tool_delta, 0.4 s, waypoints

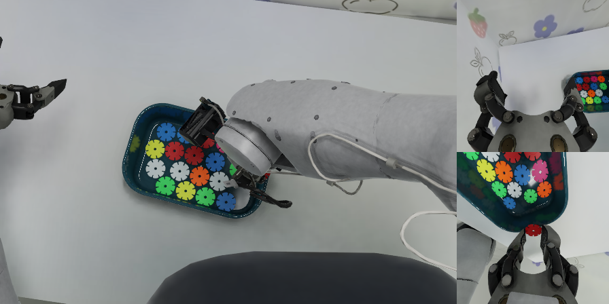R 51 915 153, 3 100 -4, 61 1 79, 30. L -304 802 286, 25 57 78, 95 2 -32, 121. Camera 1020, 0 98 19, 100 0 0

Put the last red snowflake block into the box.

R516470525501498464489
